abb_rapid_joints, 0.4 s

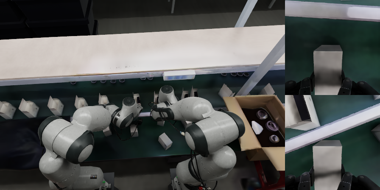R joints 3 0 13 -148 -1 148 38, 434 -186 120, 2 -1 -100, -36 -93 0, 49. L joints -2 5 -34 -146 3 149 -42, 365 36 103, -1 -1 -100, 6 -100 1, 48. Camera -136 -19 1272, 55 -2 -83, -6 -100 -2
T_ROB_R: MoveAbsJ [3.2,0.0,12.6,-147.5,-1.4,148.4,37.7], vmax, fine, tool0;
T_ROB_R: g_MoveTo 48.8;
T_ROB_L: MoveAbsJ [-1.8,4.7,-34.4,-145.6,3.0,149.1,-42.4], vmax, fine, tool0;
T_ROB_L: g_MoveTo 48.5;

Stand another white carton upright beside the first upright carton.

T_ROB_R: MoveAbsJ [3.5,-1.2,13.0,-147.3,0.6,146.0,36.2], vmax, fine, tool0;
T_ROB_R: g_MoveTo 47.9;
T_ROB_L: MoveAbsJ [-1.8,4.7,-34.4,-145.6,3.0,149.1,-42.5], vmax, fine, tool0;
T_ROB_L: g_MoveTo 48.3;
